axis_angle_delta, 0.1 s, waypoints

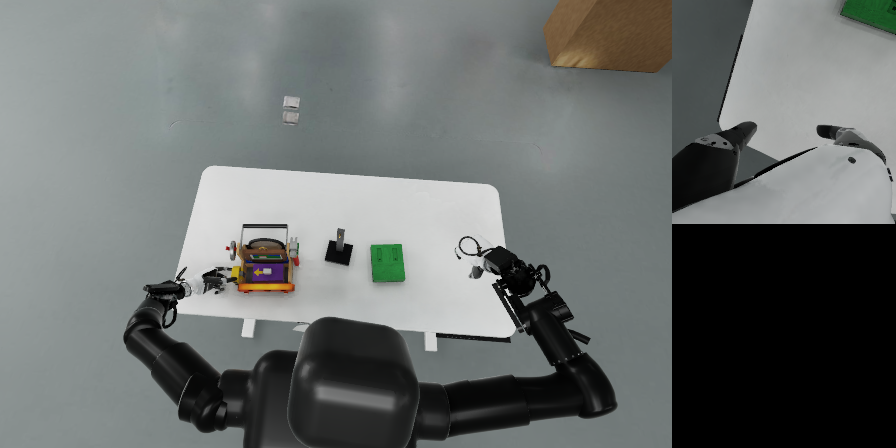R 363 -378 243, -16 -6 -98, 91 37 -17, 51, tips -18 108 204, -17 181 219, -32 110 174, -53 115 167, -72 125 156. L 360 348 58, 29 -95 -9, 61 26 -75, 61, tips 29 102 189, 31 195 198, 39 126 148, 60 131 142, 82 134 135. Camera 37 5 1247, 41 0 -91, 4 -100 1

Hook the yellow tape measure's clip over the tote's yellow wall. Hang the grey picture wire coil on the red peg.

right position: 0.1 0.0 0.1; rotation: 0.83 -0.55 0.03 0.2; gripper: 4.8; thumb: 0.0 -0.1 0.0; index: 0.0 0.0 0.0; ring: 0.0 0.0 0.0
left position: 0.1 0.1 -0.1; rotation: 0.42 0.88 0.24 0.4; gripper: 7.0; thumb: 0.0 -0.1 0.0; index: 0.0 0.0 0.0; middle: 0.0 0.0 0.0; ring: 0.0 0.0 0.0
